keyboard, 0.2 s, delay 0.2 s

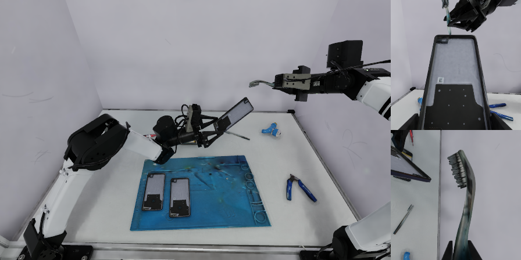R 273 303 582, -66 39 64, 3 -84 55, 15. L 85 446 541, 96 -23 15, 16 3 -99, 73. Camera 656, 1 65 76, 100 -1 0

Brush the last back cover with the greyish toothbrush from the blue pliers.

R> a11 f20 s18 e1 l4 x15 L> a10 f12 s10 k1 e2 j5 x11
